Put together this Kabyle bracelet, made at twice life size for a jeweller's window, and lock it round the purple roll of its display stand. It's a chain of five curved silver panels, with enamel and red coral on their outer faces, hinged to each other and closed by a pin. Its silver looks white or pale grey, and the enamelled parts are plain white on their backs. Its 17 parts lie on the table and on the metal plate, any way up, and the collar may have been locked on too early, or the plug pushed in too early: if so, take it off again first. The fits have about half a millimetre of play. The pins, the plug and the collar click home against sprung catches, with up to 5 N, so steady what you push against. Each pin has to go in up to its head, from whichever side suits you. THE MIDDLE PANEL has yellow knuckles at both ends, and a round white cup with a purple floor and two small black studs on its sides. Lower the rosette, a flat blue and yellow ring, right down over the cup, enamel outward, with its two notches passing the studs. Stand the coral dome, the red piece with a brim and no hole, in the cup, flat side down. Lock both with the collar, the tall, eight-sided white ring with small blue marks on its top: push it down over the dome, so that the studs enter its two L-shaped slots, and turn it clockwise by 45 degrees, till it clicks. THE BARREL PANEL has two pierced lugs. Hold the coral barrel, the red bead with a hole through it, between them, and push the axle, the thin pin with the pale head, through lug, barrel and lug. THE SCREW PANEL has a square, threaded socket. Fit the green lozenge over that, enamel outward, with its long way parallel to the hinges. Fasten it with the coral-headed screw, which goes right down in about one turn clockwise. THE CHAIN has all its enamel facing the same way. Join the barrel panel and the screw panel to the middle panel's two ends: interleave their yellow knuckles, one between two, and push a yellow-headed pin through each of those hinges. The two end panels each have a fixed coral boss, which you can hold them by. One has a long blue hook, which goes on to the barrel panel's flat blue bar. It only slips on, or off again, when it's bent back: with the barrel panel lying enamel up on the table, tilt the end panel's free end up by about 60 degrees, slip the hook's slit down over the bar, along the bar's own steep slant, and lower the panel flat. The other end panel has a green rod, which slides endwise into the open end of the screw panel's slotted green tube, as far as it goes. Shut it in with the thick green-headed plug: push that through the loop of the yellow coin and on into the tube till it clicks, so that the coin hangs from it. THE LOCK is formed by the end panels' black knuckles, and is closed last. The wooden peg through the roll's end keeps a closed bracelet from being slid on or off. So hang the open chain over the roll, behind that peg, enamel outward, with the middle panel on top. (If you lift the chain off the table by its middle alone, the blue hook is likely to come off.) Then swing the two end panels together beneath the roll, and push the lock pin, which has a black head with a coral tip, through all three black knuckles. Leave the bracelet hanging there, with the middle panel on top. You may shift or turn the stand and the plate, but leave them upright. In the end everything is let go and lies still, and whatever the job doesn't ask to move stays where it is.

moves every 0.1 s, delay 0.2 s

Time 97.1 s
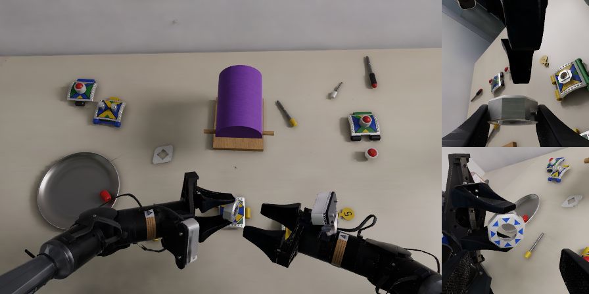C565 R510666293410521539543564563078 L499668297591533524489576436040

R497500494 L502507493495501498490
R497500495 L502506494496501498490
R498499496 L502506494495501499490
R498498496 L502506494496502499490
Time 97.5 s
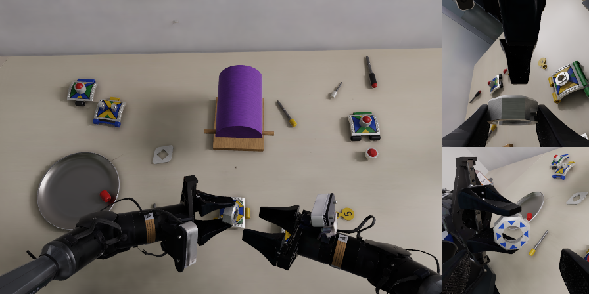C565 R510666292409522537541565564078 L499669296592532523490576435040

R498499497 L502505495496502499490
R499499498 L502503496497501499490
L501502498
hold
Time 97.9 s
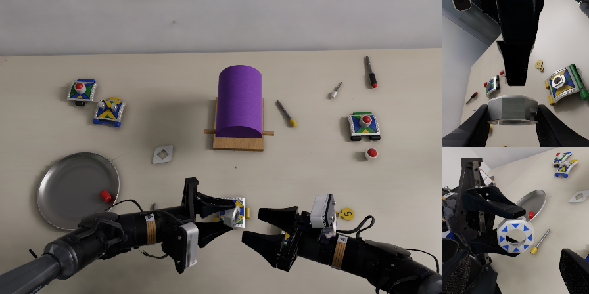C565 R509666291409521535540566564078 L500670295592532521490574433040

hold
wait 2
R495501502
R490502504
R486503506501501501500
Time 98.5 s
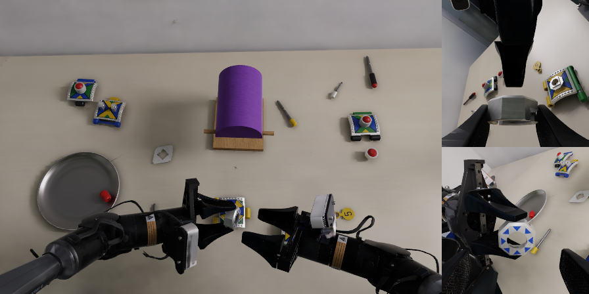C565 R509666291409521535540566564078 L500670295592532521490573433040

R485501510
R490499509502502501500
R490498509
R490498507
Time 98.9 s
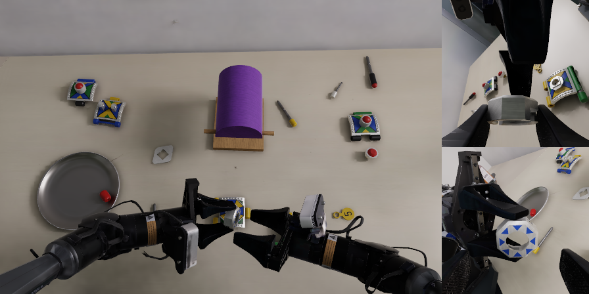C565 R505668292409522534540566564078 L500670295592532521490573432040

R489499507
R493498506
R493498507
R492498506
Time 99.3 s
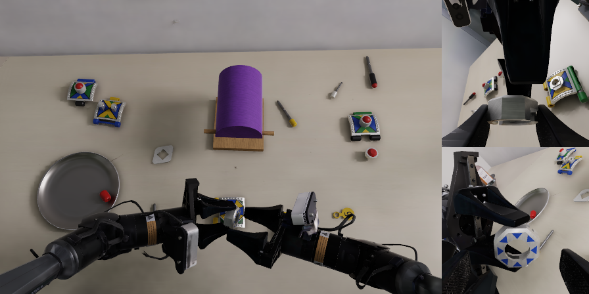C565 R502669293409522534540566564078 L500670295592532521490573432040

R491498506
R492498506
R494498506
R497497505
